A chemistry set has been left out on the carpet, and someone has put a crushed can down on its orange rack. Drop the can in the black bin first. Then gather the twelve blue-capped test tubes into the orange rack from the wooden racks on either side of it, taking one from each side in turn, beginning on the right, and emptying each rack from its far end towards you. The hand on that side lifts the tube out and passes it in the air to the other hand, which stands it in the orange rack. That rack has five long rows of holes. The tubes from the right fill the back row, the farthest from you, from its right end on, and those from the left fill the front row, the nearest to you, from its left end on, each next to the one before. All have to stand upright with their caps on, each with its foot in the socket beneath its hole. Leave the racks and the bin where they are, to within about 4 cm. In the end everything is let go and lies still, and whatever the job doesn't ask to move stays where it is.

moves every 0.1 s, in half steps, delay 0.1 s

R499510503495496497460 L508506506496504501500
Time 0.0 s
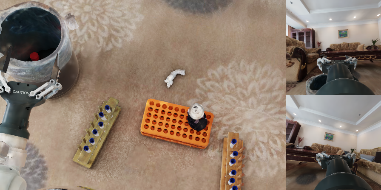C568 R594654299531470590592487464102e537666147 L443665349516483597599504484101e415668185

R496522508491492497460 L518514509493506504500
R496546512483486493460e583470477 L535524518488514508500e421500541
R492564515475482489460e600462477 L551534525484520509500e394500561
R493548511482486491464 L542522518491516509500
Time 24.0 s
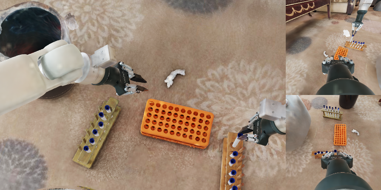C568 R574756321466594506520501598014e609663230 L507740357567572515519502402025e386659294

R454462507500508500490e509486503 L550522473501502497500
R439454508501508502490e509486508 L566530457
R464468506 L535522473
R461486517502504499490 L538520475
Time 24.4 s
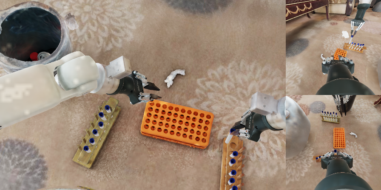C568 R566749322466594507525502597014e610662231 L517744352569571515518502402025e391664295

R447496530500508500490 L549526475499500498500
R424494538501506502490 L566530459e538526506
R455494523 L535522473e520508510
R468496525500504500490 L532516481501502497500
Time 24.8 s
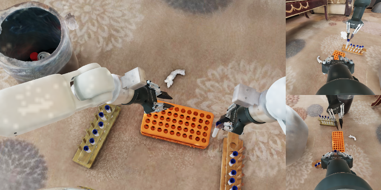C568 R556749326467594509529502596014e606665236 L527748347570570514518502402025e397669295

R471498533 L535516484
R463496535502504499490 L537522473
R475498527 L528518478
R479498520 L520514485499500498500
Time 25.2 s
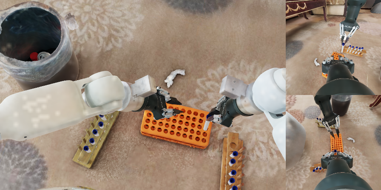C568 R550749332467594510532501595014e603667241 L534751344571569515518503402025e401671296

R485496518500502500490 L516512486
R489496516 L513512489e508496512
R490498514 L513508489e509492516
R489498512500502500490 L512506492
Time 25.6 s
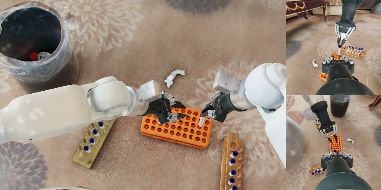C568 R546748335467594510533501594014e601667244 L537753342571568515518502402025e403672296

R491498511 L512506492
R490496514500502500490 L514506491
R493498511 L510506492
R496498506 L504506494
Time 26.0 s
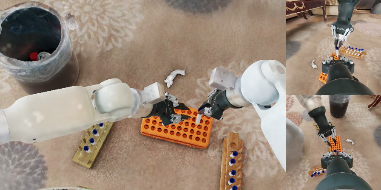C568 R544748337467594510534501594014e599668246 L539753341572568515518502402025e405673297

L499504496
L499504496
R501496502 L499502496
R501496502 L499502496
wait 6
L509502501499500496500
L518502504496500493500
